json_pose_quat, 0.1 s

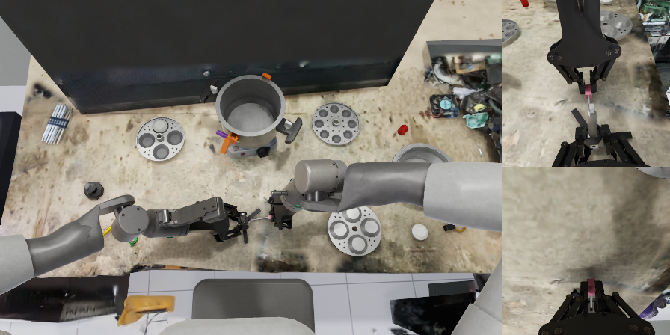R 326 -52 23, -6 26 -96, -99 -15 2, 9. L 314 22 24, 12 -86 -50, -99 -14 1, 24. Camera 146 0 849, 34 0 -94, 0 -100 0
{"right": {"position": [0.326, -0.052, 0.023], "rotation": [0.080, -0.750, 0.648, 0.108], "gripper": 0.009}, "left": {"position": [0.314, 0.022, 0.024], "rotation": [0.329, 0.656, -0.565, 0.377], "gripper": 0.024}}

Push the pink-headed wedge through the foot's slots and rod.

{"right": {"position": [0.325, -0.049, 0.022], "rotation": [0.079, -0.751, 0.647, 0.108], "gripper": 0.000}, "left": {"position": [0.315, 0.022, 0.024], "gripper": 0.000}}
